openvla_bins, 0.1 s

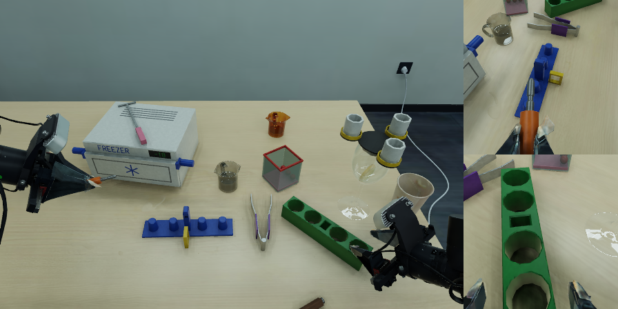R 263 172 625, -50 -5 86, 80 -40 44, 61. L -256 49 573, 79 25 55, 31 62 -72, 13. Camera 605, 0 -76 -65

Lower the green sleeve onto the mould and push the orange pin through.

131 131 128 126 123 124 181 128 128 128 128 128 128 0
